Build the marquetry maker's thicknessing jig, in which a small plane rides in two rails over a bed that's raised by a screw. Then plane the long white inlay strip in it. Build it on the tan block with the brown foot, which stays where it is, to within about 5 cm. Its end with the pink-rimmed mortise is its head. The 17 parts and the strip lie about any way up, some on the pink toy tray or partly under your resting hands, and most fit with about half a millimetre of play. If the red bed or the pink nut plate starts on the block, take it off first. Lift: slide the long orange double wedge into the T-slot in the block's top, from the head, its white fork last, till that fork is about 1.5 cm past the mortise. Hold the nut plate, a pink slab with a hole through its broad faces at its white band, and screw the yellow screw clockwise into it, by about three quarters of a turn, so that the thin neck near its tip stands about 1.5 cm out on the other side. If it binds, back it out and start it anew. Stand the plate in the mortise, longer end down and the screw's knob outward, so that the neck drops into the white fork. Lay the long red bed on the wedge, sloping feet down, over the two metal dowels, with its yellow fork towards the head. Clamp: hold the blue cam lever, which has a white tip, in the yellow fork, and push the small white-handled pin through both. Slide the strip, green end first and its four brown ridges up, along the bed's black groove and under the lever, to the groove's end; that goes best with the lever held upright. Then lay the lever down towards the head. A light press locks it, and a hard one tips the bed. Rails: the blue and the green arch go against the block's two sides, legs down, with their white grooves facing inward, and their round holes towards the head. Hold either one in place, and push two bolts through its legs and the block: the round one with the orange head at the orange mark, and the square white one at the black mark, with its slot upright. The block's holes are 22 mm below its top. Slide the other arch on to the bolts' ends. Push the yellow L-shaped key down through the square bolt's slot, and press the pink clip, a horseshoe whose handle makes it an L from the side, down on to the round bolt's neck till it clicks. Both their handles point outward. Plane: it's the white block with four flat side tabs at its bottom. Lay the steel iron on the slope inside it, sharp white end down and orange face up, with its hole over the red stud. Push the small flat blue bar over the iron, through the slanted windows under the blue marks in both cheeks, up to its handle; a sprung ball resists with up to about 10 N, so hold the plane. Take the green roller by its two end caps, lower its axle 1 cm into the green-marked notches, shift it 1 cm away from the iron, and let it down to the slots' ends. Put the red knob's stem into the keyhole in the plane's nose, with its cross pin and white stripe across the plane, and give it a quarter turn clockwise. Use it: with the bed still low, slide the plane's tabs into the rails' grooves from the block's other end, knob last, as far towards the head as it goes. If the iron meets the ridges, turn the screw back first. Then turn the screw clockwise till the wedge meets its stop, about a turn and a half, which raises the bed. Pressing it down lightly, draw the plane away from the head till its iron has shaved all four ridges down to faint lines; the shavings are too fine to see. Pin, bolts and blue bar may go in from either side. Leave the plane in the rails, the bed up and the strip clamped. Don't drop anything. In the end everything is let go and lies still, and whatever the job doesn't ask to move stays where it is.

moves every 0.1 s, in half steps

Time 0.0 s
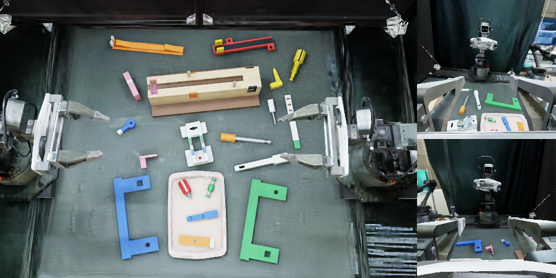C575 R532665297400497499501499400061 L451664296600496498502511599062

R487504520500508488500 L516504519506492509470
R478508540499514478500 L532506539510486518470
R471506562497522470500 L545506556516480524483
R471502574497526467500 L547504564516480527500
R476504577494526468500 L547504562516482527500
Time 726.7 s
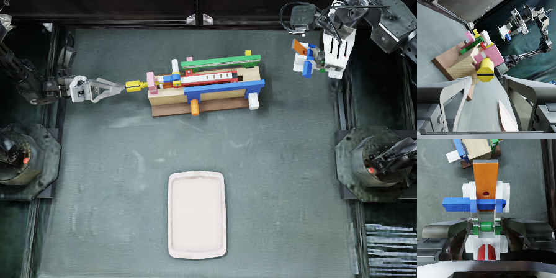C575 R563697355486599501482499402040 L444723345599500512494585552042

R454564526502466508490
R462546516501476506490
R463538507500480504490
R460534501500482504490
R459534498500482504490
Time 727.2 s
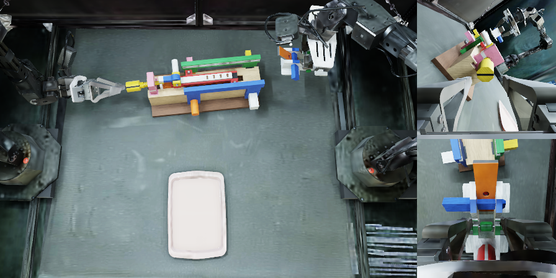C575 R557708359485599500499500400040 L444723345599500512494585552042

R463528499500484504490
R471520498500488504490
R474516496499492502490
R475512494499492502490
R475510494501492503490
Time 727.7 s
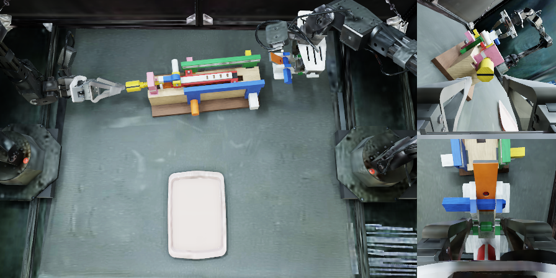C575 R553713359485599499506500400040 L444723345599500512494585552042

R477510495501492503490
R479510496501492503490
R478510494501492503490
R482506496500494504490
R485502493
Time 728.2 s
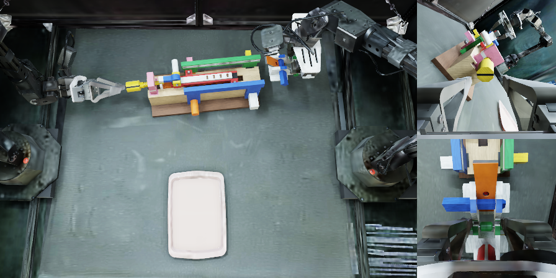C575 R551715359484599499509500400040 L444723345599500512494585552042

R487500494
R489498495
R489498495
R489498495
R489498495
R489498495
R489498495
R489498495
R490498494
R490496496
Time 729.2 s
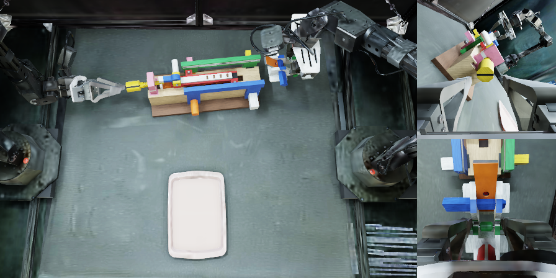C575 R551715359484599498510500400040 L444723345599500512494585552042

R492496498
R492496498
R492496498
R492496498
R492496498
R492496498
R494496499
R497496501
R499496502
hold
R498498503
R494498501
R488496500500498500490
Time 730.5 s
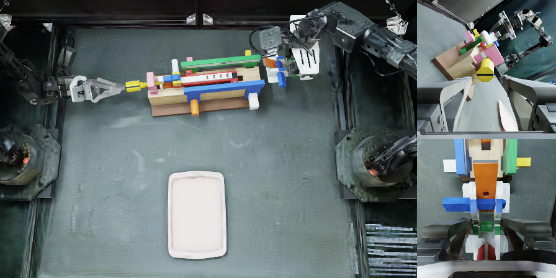C575 R549715358483599498511500401040 L444723345599500512494585552042

R484496499
R481498500
R487498502
R496498502
R498500503
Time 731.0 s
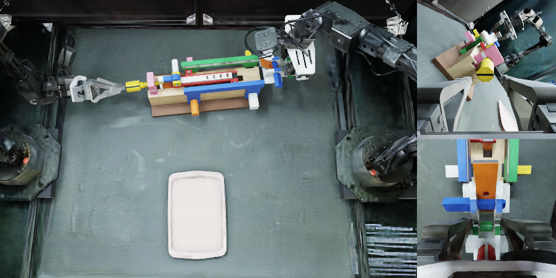C575 R547715358483598498512500401040 L444723345599500512494585552042

hold
R500500504
R500498504
R500498504
R500498504
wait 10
R502502501498500499490
hold
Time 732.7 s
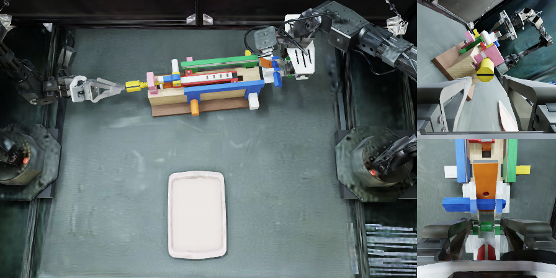C575 R547715358483599497512499401040 L444723345599500512494585552042

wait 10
R498500499
R496500500
R493498500
R492500498
R490502496
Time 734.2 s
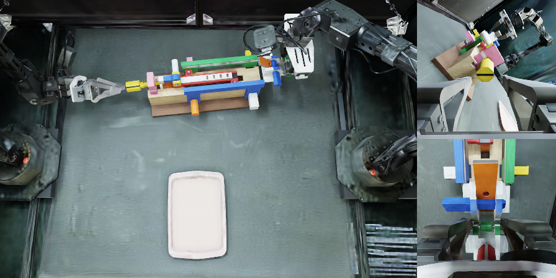C575 R546715359483599497511499401040 L444723345599500512494585552042

R492502498
R490500496
R490500494
R490502494
R490502494
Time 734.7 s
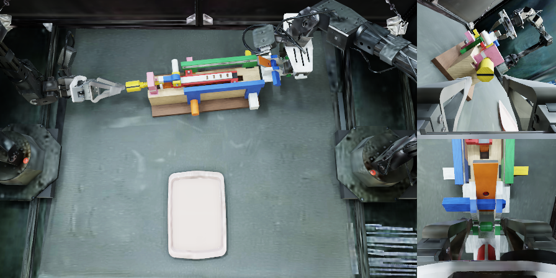C575 R546715359484599497511499401040 L444723345599500512494585552042

R491502495
R491500495
R491500495
R491500495
R491500495
R491500495
R493500496
R492498498
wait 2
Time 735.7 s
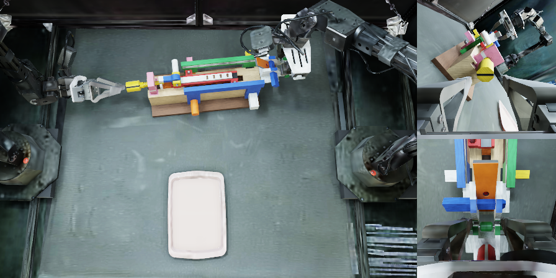C575 R545715358484599497512499401040 L444723345599500512494585552042

hold
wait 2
R496502500
R488502500
R482500498
R478500498
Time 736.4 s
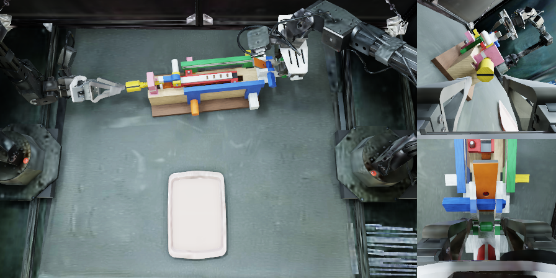C575 R543715358483599497511499401040 L444723345599500512494585552042

R486500501
R488500500
R488500500
R487500499
R487500499
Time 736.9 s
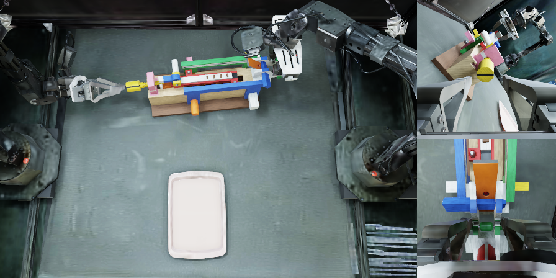C575 R539715358483599497511499401040 L444723345599500512494585552042

R486500501
R487500499
R491500499
hold
hold
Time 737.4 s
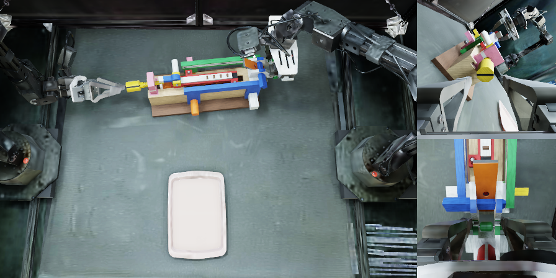C575 R537715357483599497511499401040 L444723345599500512494585552042

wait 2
R494500499
R488500500
R482502498
R480500497
R482500498
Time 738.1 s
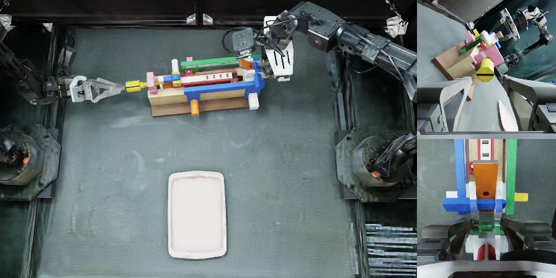C575 R534715357483599497511499401040 L444723345599500512494585552042

R482500498
R488500500
R488500500
R487500499
R488500500
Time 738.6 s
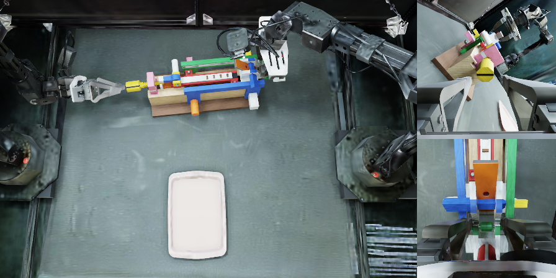C575 R531715357484599497511499401040 L444723345599500512494585552042

R491500499
hold
hold
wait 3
R493500500
R486500501
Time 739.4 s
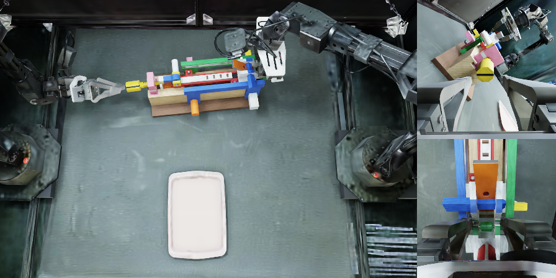C575 R530715357483599497511499401040 L444723345599500512494585552042

R482500498
R482500498
R489500498
R489500498
R487500499
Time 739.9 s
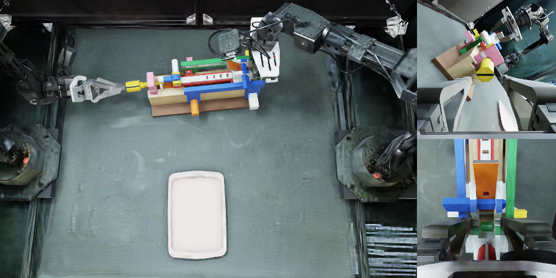C575 R527715356483599497511499401040 L444723345599500512494585552042

R488500500
R488500500
R488500500
R488498500
R493500500
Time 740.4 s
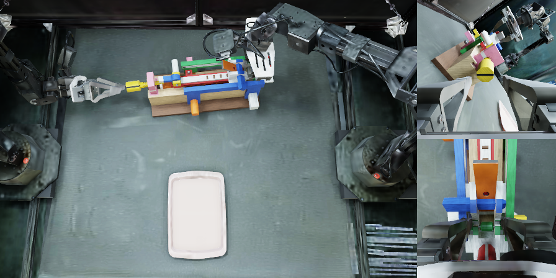C575 R524715356483599497511499401040 L444723345599500512494585552042

hold
hold
hold
R491500499
R482500498
R474500496
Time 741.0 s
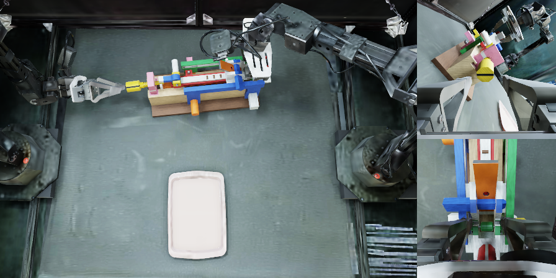C575 R522715356484599497511499401040 L444723345599500512494585552042

R472500497
R473500498
R473498498
R474500496
R473500498
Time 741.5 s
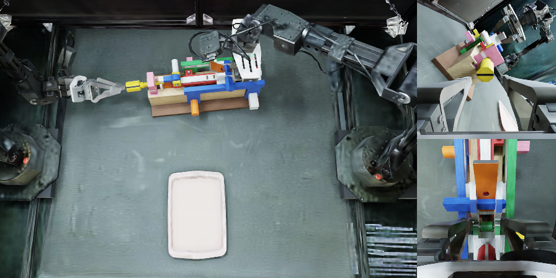C575 R516715355483599497511499401040 L444723345599500512494585552042

R473500498
R473498498
R473500498
R473500498
R473500498
